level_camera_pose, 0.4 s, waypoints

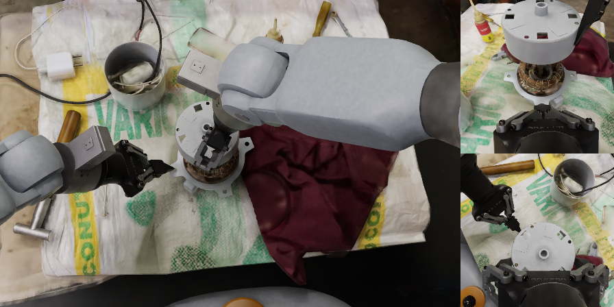R -27 1018 368, -21 97 10, 40 0 92, 102. L -105 1115 345, 60 77 23, 36 -1 -93, 0. Camera 1175, 0 95 32, 100 0 0
R493754342479597510540500592102 L474779336560577523536499407000

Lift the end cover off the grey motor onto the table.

R494754342480597509540500592061 L474778336560577523536499407000
